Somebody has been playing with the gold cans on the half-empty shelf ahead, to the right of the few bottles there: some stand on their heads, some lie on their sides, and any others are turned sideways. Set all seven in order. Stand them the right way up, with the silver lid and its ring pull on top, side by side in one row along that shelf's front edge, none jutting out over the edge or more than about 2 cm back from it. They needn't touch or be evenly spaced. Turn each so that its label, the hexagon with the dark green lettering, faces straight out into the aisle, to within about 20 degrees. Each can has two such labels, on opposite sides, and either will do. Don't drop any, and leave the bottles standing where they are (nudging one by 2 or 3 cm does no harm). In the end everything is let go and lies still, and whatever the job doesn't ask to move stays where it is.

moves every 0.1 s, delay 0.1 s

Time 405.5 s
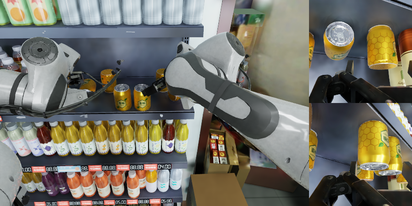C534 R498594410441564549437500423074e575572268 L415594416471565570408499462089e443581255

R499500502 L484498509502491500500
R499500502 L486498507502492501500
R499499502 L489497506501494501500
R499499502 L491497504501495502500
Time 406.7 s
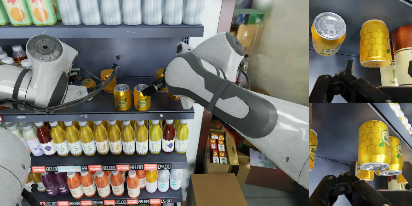C534 R497595410441564549437501423074e575572268 L411594418465565568411500454089e446580259

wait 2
L495509511
L490518521
L487523526
L486527528
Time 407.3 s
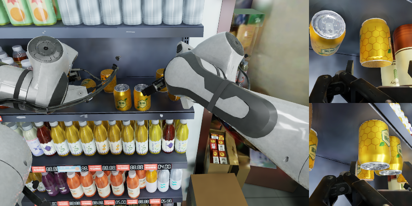C534 R497594410441564549437501423074e575572268 L410594419464564568411499454089e446579260

L488526525
L491520518
L494514512
L496508507
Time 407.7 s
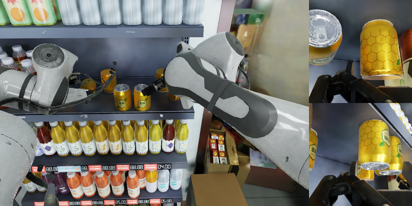C534 R497594410441564549437501423074e575572268 L406602428464565568411499454089e445576268

L497504503
L498502501
L498501500
L498501500
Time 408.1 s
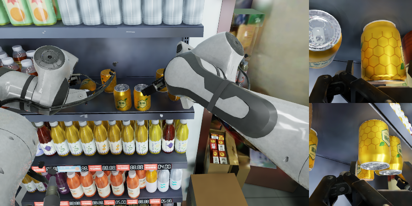C534 R497594410441564549437501423074e575572268 L405604429465565568411499454089e445576270

L498501500
L498501500
L498502500501500499460
L499502500501500499460
L501502499500500499460
L502502499500500500460
